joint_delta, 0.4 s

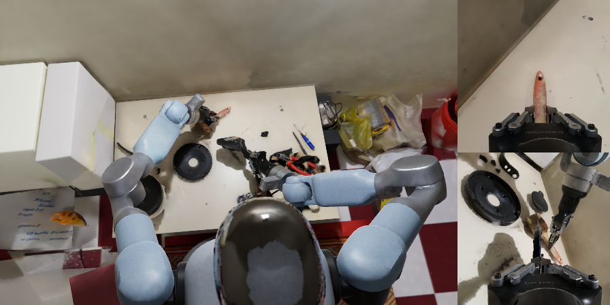R joints -3 44 -84 103 19 -18 33, 458 -29 113, 70 52 -50, 67 -22 71, 2. L joints 3 -72 48 -38 -38 19 33, 654 57 19, 31 -49 -81, -85 -53 -1, 20. Camera 23 41 1329, 33 -1 -94, -8 -100 -2

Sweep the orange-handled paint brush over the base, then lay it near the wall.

R497599444432385332545498 L501495501509500498500521
